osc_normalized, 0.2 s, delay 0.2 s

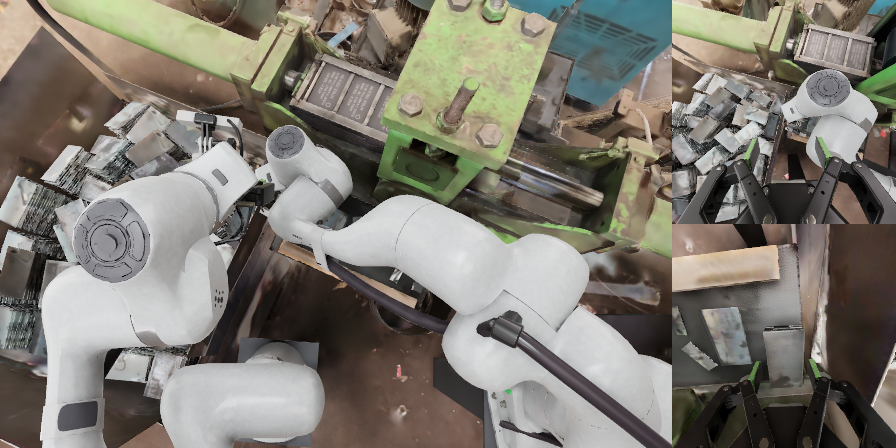R 445 277 40, 2 -1 -100, 39 92 0, 73. L 351 355 387, 49 -2 -87, -3 -100 0, 88. Camera 135 168 996, 25 2 -97, 8 -100 0

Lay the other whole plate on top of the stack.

[-0.101, -0.126, -0.022, 0.000, -0.001, 0.008, -0.69, 0.000, 0.000, 0.000, 0.000, 0.000, 0.000, -1.00]
